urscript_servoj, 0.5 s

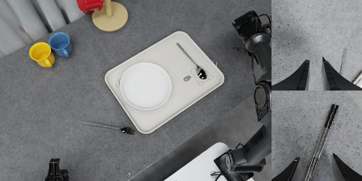R joints -30 107 -82 -37 66 102, 267 -618 54, -19 -58 -79, -89 43 -10, 40. L joints -31 67 -55 10 52 -93, 262 165 114, 48 -17 -86, 71 -50 49, 18. Camera 150 0 746, 30 -21 -93, -56 -83 0
servoj([-0.5161, 1.8589, -1.4382, -0.6440, 1.1542, 1.7814]) # right
rq_move(153) # right
servoj([-0.5478, 1.1711, -0.9576, 0.1746, 0.9129, -1.6274]) # left
rq_move(209) # left

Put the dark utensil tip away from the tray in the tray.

servoj([-0.5223, 1.8612, -1.4356, -0.6442, 1.1509, 1.7692]) # right
rq_move(152) # right
servoj([-0.5544, 1.1737, -0.9560, 0.1833, 0.9024, -1.6368]) # left
rq_move(208) # left
